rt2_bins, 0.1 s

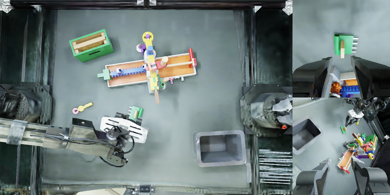R -8 -298 331, -2 68 -74, 57 61 55, 40. L -34 43 69, 22 -19 -96, 26 96 -13, 32. Camera -5 -7 717, 7 1 -100, 1 -100 0

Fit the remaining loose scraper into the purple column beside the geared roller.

0 128 128 128 128 128 128 93 128 128 126 128 128 128 127
